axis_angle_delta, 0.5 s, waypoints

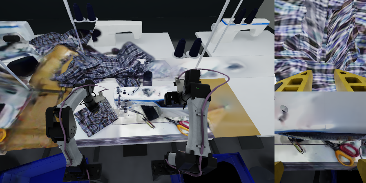R 274 -290 307, 46 2 -89, 3 -100 -1, 94. L 366 219 97, 5 -2 -100, -76 -65 -2, 27. Camera -118 -48 891, 62 -4 -78, -6 -100 1

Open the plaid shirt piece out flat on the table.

left position: 1.0 -1.0 -2.3; rotation: 0.20 0.46 -0.87 7.6; gripper: 2.6
